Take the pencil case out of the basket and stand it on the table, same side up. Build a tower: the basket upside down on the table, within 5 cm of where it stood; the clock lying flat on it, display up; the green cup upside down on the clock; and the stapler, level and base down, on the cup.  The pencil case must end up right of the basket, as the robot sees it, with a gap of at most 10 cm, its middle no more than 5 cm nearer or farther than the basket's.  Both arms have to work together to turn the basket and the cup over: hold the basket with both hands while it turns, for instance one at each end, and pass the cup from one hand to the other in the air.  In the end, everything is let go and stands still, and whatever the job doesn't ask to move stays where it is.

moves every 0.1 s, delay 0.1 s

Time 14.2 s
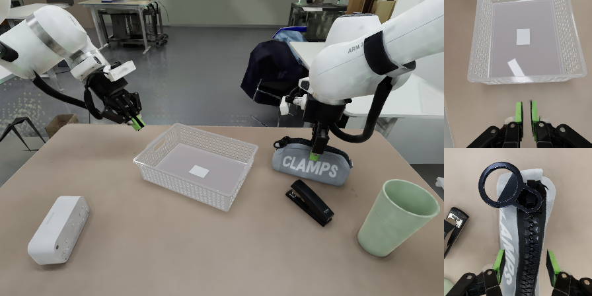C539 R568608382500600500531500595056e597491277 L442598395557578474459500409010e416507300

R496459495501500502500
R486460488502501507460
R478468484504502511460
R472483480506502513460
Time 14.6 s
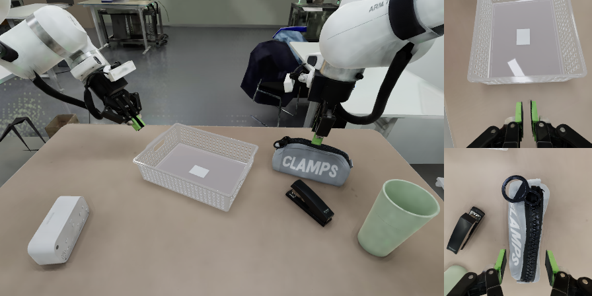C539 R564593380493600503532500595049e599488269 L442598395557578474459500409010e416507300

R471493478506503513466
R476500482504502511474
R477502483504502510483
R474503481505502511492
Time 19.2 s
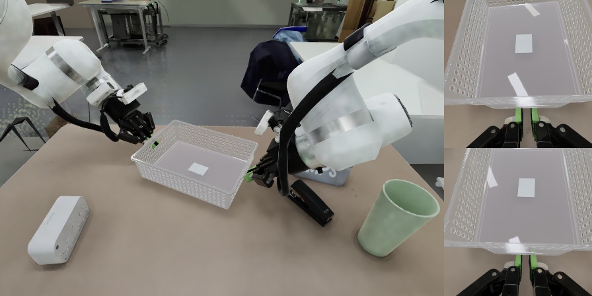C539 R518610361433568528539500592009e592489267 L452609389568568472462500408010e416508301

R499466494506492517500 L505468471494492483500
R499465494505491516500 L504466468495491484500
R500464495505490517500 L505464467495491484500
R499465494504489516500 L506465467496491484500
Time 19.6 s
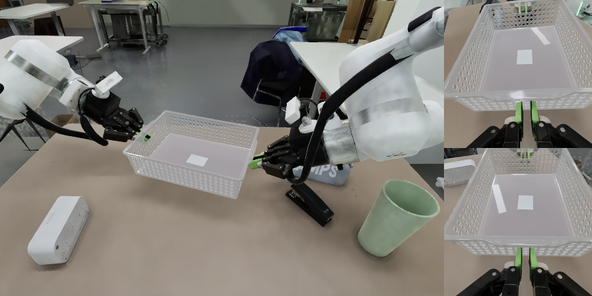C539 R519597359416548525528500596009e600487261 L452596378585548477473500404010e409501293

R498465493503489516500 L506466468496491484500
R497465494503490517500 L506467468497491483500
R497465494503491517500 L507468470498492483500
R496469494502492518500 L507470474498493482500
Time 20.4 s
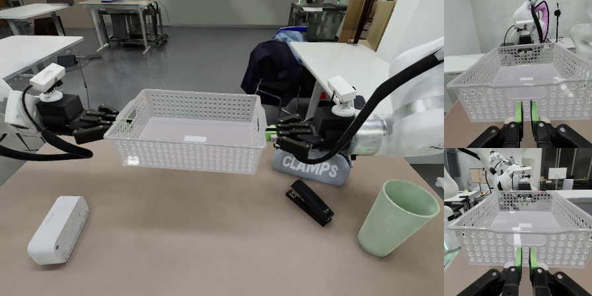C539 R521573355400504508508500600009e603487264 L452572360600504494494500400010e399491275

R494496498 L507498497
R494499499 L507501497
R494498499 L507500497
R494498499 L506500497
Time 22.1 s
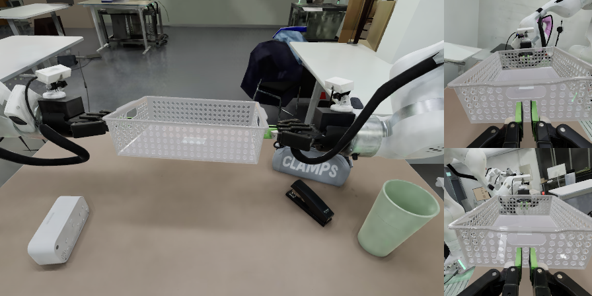C539 R521572355400500508507533594009e603487266 L452572360600500495495467406010e399492276

R494499499449499504500 L507499498448502503500
R494498499447499504500 L507499498447501503500
R494498499447499504500 L508499497447501504500
R494498499449498504500 L507498497446501504500
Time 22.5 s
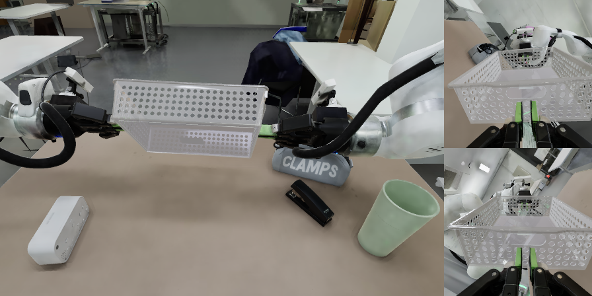C539 R521572355400500508504589545009e603487266 L452572360600500494498411455010e399492277

R494499498469498503500 L507498497469501502500
R494499499468499503500 L507498497468501502500
R494499498453499504500 L507499497453501503500
R494498499446499504500 L507498498446501503500
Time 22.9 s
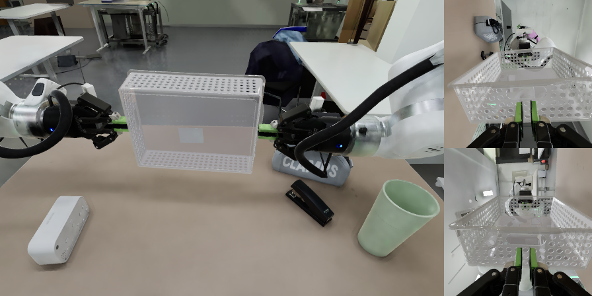C539 R521572355400500508499599487009e602488267 L452572360600501495501401513010e399492278

R494498499446499504500 L507498498446501503500
R494499499445499504500 L507498498445501503500
R494499499446499505500 L507498498446501503500
R494499499447499505500 L507498498447501503500
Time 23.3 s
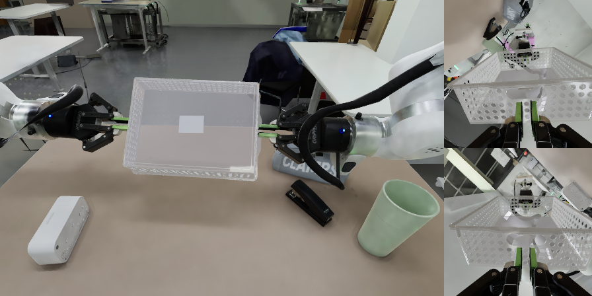C539 R521572356400501508494560420009e602488267 L452572360600501494505440580010e399492278

R493499498454499504500 L507498498453501502500
R493498498461499503500 L507498498460501502500
R493504499478501494500 L508506500479501509500
R493511500494501486500 L509513502496502515500
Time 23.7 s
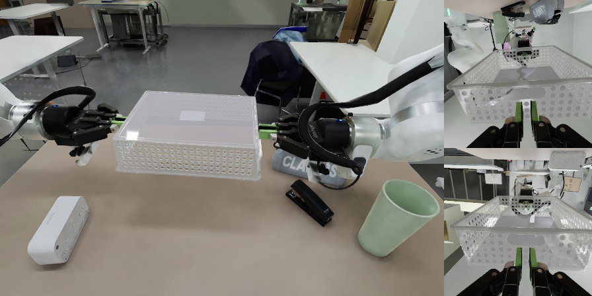C539 R521573356400502507493502400009e602488267 L452572360600501494506498600010e399492277

R494516500499502481500 L509518507502503519500
R496518500498503483500 L508520508501505517500
R497525501497504483500 L510526513501506517500
R497524502497504484500 L510526516501507517500
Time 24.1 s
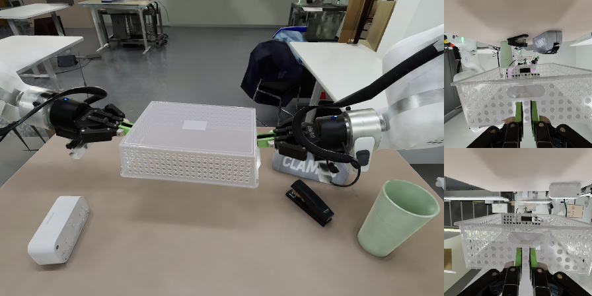C539 R521581357404527512488500401009e603486261 L453580364596526490510500599010e400491276

R496525503497505484500 L510527518502507517500
R495525503497505484500 L509527518503507516500
R495525503497506484500 L509527518503507516500
R496524505496506484500 L510527517503506516500
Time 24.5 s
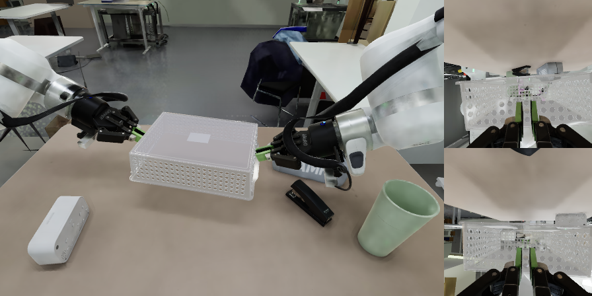C539 R523593358415550518480500402009e602486260 L454592372585549483520499598010e405494283

R496524505495505484500 L510524517503506516500
R495523505495504484500 L509524515503506516500
R495520504495504484500 L508522512504505516500
R495518503495503484500 L508519510505504516500
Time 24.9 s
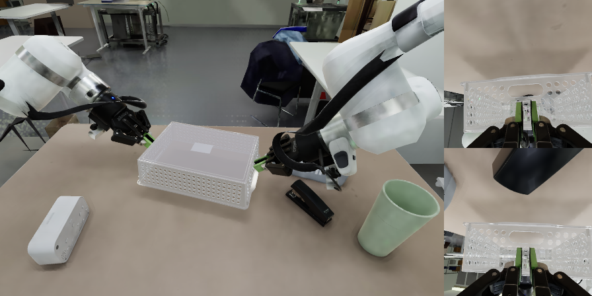C539 R523603360431570520472500404009e598487262 L455603380569569480528500596010e410498288

R495512502495502486500 L507513504504502514500
R495508502496501489500 L507509501503501511500
R494505501498500495500 L506507498501500505500
R494506501 L506506496
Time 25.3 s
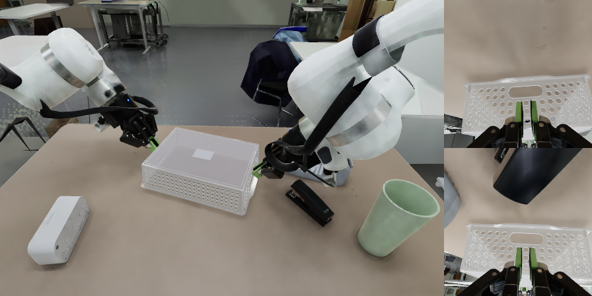C539 R524609361446582518469501405009e594488265 L456609383554582483530500595010e414498288

R494506501 L506505496
R494505501 L507505498
R494501501 L507504498
R494501500 L507502498
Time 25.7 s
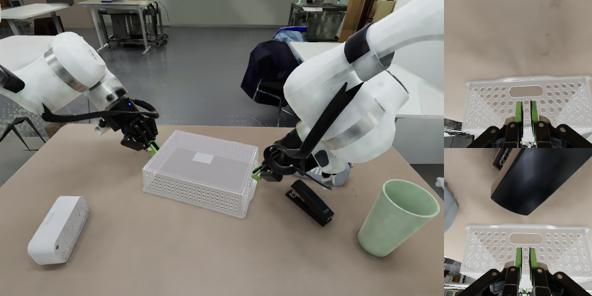C539 R524612361446583517470500405009e593488266 L456612382554582483530500595010e414499289

R497501499 L503501498
R501501498 L500501499
R504499497 L497499500
R506497497 L494497502
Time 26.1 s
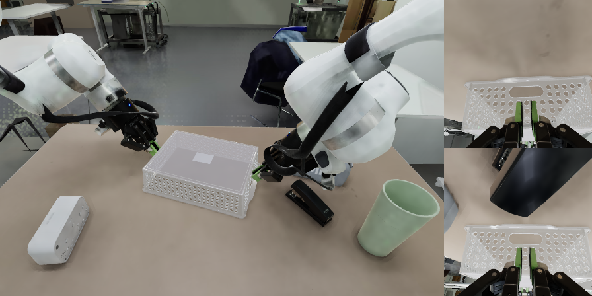C539 R524612361446582517470500405009e594488266 L455612382554582483530500595010e414499289

R510483496 L491484503
R512473495 L489474503
R512460494 L489460502
R510456494 L490455501
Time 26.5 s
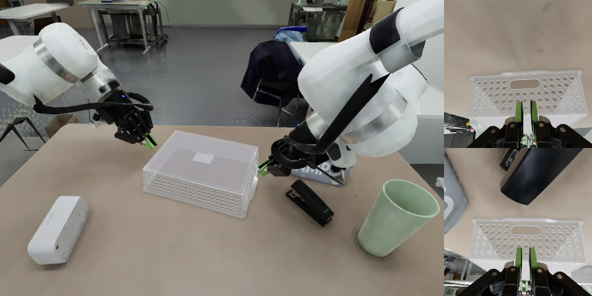C539 R527604360446582518470501405009e598487260 L452604384555582483530500595010e412498287

R507466496 L494465500
R505478497 L496477499
R503494499 L498493499
L499497499
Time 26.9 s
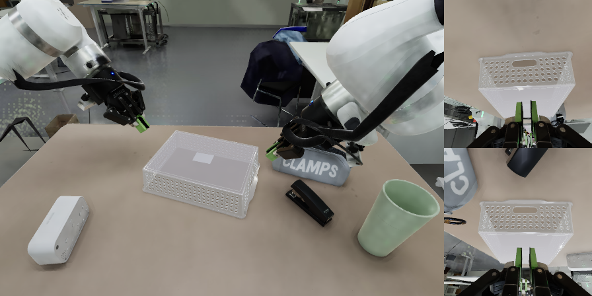C539 R530592358446582518470500405009e604485251 L450592384555582483530500595010e409495283

hold
hold
hold
R506497497500498498525 L497500494502502501540
R513495494500497496525 L495501489504505502540
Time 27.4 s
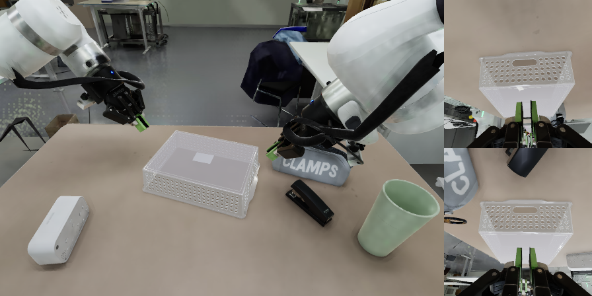C539 R530591358446582517470500405011e604485250 L449591384554582483531500595011e409495283

R524490488500495492522 L491501481506507503540
R530488483500493490514 L488502477507509504540
R527489485500494491505 L489502479507508503540
R526490486500494492500 L490502479507508503532
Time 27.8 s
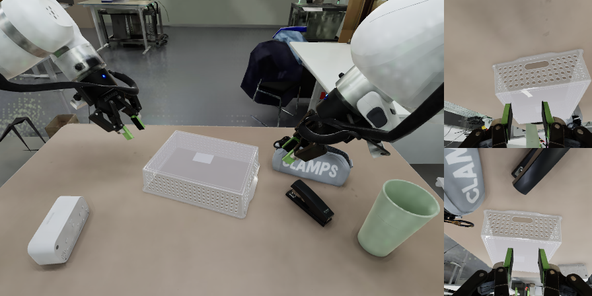C539 R540588354454588514478504402034e607486243 L445592377549586484541494591044e406492276

R527491486499493491500 L489503478507510504523
R530489485499492491500 L488502476507510504514
R530486485499492491500 L488501477507510504505
R530488484499492491500 L488502476507510504500
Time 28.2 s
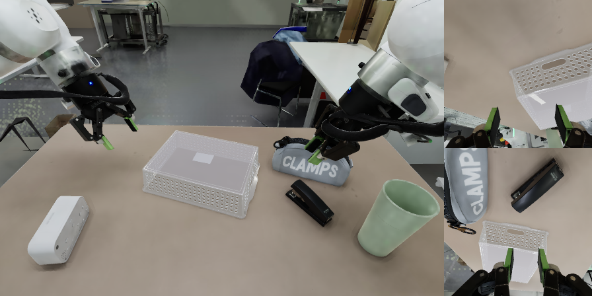C539 R551583348464593509489505401034e610487234 L441592368543589485554488583072e401489266

R529489485499492491500 L489502477507509504500
R529488485499492492500 L487502474507511505500
R530488485498492491500 L485502472508513506500
R523490489498494494500 L489502478506509504500
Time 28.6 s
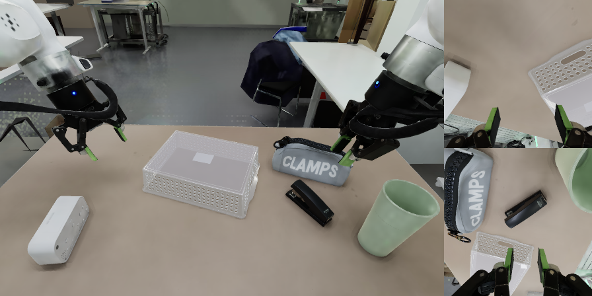C539 R563579342476597504502504400034e611488227 L435593358534593488568484572072e396487256

R521490490499494494500 L487502477506510504500
R522492489499493494500 L484503473506514506500
R517494491499495495500 L489501479505509505500
R514493492498496497500 L489500478505509504500
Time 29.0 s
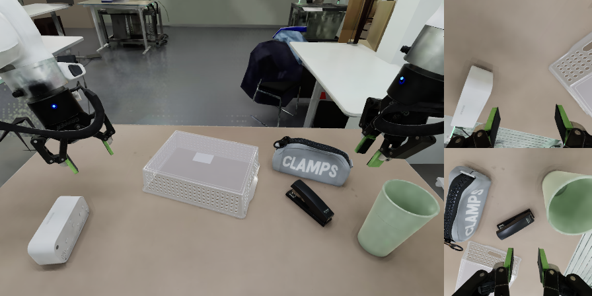C539 R573575338485599500511502401034e611490223 L430593348526596491579484559072e391487244

R515495493498495496500 L485504475505513505500
R513495494499496496500 L489502478504510504500
R510498495499496497500 L487500477505510504500
R509503493499495496500 L485502475505514506500
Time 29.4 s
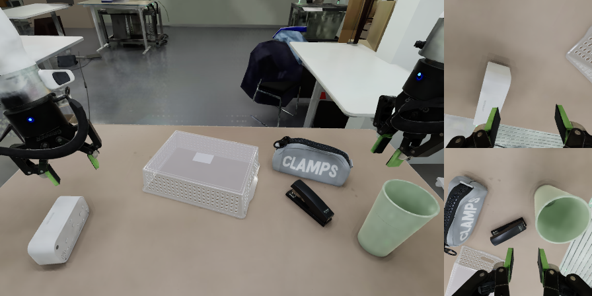C539 R578573335491600497516499401034e611490221 L425594339519598493588486545072e386489233

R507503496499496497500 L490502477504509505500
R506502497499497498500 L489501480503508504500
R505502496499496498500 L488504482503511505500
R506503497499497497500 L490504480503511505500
